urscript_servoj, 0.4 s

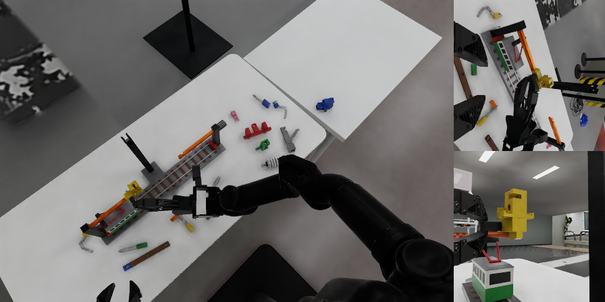R joints 130 -160 -80 -61 -157 -5 43, 581 86 147, 67 74 8, 4 6 -100, 13. L joints -42 104 -70 -142 81 10 8, 394 227 270, 67 -49 -56, -59 -81 1, 38. Camera 242 6 1053, 28 -27 -92, -69 -72 0
servoj([2.2606, -2.7919, -1.3943, -1.0668, -2.7404, -0.0873, 0.7465]) # right
rq_move(215) # right
servoj([-0.7322, 1.8102, -1.2298, -2.4852, 1.4166, 0.1707, 0.1388]) # left
rq_move(140) # left

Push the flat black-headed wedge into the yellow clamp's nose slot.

servoj([2.2548, -2.8009, -1.3978, -1.0475, -2.7462, -0.0817, 0.7396]) # right
rq_move(255) # right
rq_move(139) # left
